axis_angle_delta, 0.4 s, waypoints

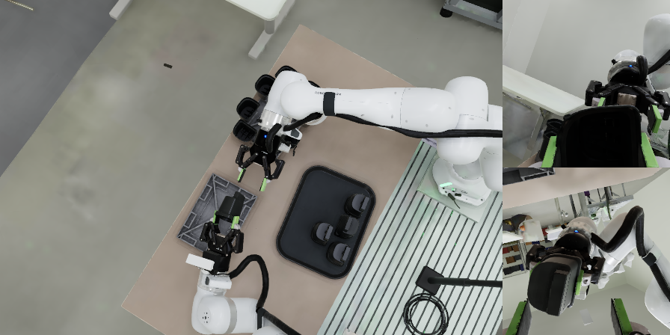R 593 74 235, -14 95 -29, -97 -7 24, 71. L 607 188 225, 31 -91 26, -89 -18 43, 62. Camera 465 289 1528, 11 -19 -97, -86 -51 0

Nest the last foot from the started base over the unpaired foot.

right position: -0.5 2.0 1.2; rotation: 0.65 0.76 0.01 22.7; gripper: 7.0
left position: -3.9 -0.5 1.5; rotation: -0.91 0.03 0.41 17.4; gripper: 2.2
